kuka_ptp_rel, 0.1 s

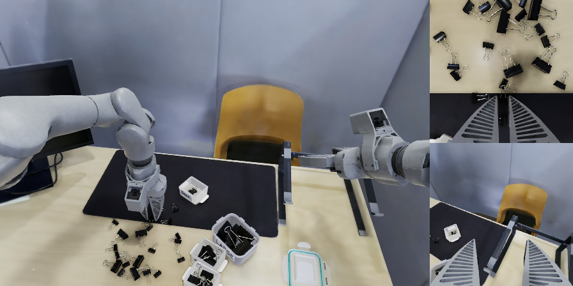R joints -49 -73 -14 -123 113 -64 -32, 595 -211 290, 70 32 -64, 42 -91 0, 88. L joints -17 27 134 -59 22 -57 -32, 563 224 23, 3 -1 -100, 3 100 -1, 17. Camera 20 12 800, 76 5 -65, 9 -100 3

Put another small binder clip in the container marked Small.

R: GRIP(90.2)
L: PTP_REL {A1 -1.71, A2 0.48, A3 0.07, A4 -0.81, A5 -1.58, A6 -0.94, A7 -1.45}
L: GRIP(9.3)
